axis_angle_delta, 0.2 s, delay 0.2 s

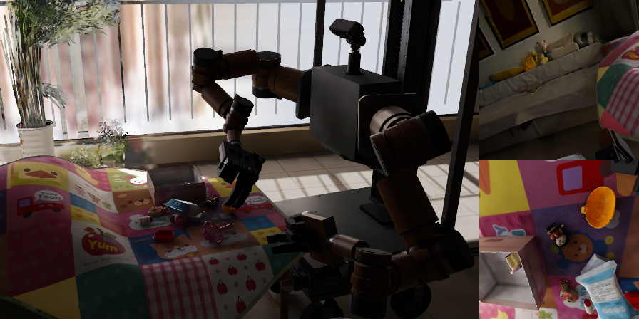R 371 11 79, 25 -11 -96, -72 -69 -11, 73, tips -94 -69 153, -119 -144 154, -95 -163 151, -37 -90 43, -19 -109 35. L 429 512 100, 91 2 -40, 16 -94 31, 151, tips -95 46 167, -184 208 114, -159 232 111, -37 91 42, -19 109 34. Camera 942 1615 843, -32 -88 -34, -94 34 0

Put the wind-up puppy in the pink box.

right position: 0.6 -4.6 -0.4; rotation: 0.02 0.14 -0.99 11.2; gripper: 7.3; thumb: 0.0 0.0 0.0; index: 0.0 0.0 0.0; middle: 0.0 0.0 0.0; ring: 0.0 0.0 0.0; little: 0.0 0.0 0.0
left thumb: 0.0 0.0 0.0; middle: 0.0 0.0 0.0; ring: 0.0 0.0 -0.1; little: 0.0 0.0 0.0
